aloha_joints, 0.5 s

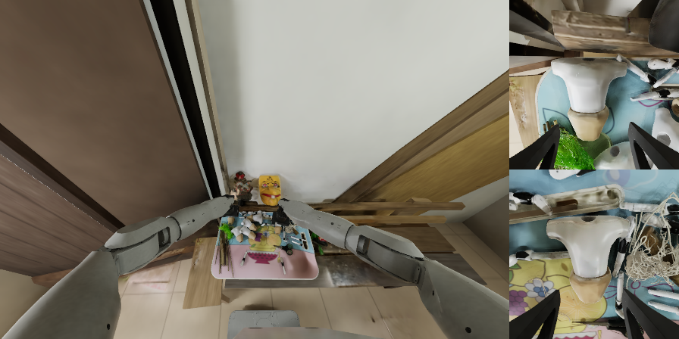R joints -43 -25 78 63 -125 -33 -57, 567 -96 69, 1 1 -100, -18 -98 -1, 57. L joints 50 33 -88 -58 109 39 -33, 631 219 71, 16 0 -99, -2 -100 0, 64. Torso joints -76. Base. Camera 156 60 957, 72 0 -70, 0 -100 0
[0.876, 0.568, -1.532, -1.016, 1.897, 0.676, -0.569, 0.71, -0.750, -0.433, 1.361, 1.091, -2.184, -0.579, -0.993, 0.63, -0.076, 0.000, 0.000, 0.000]

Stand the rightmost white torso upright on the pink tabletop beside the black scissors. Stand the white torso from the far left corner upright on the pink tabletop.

[0.880, 0.569, -1.543, -1.016, 1.906, 0.673, -0.567, 0.71, -0.750, -0.433, 1.359, 1.091, -2.184, -0.578, -0.995, 0.64, -0.076, 0.000, 0.000, 0.000]
